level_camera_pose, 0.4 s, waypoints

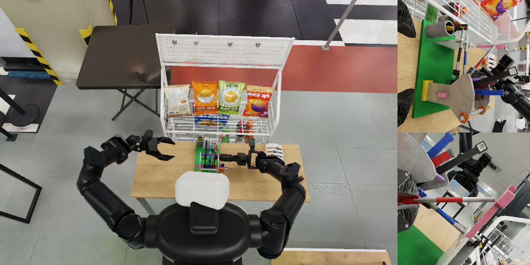R 116 1249 565, -100 -1 7, 4 76 65, 12. L -122 1209 587, 88 47 5, 5 0 -100, 80. Camera 1347, 1 86 50, 100 -1 0
R529812391400499507504576565012 L470802397588547505505500400080

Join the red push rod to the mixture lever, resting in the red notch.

R529813392400500507503590544000 L469802397588546504505499400080
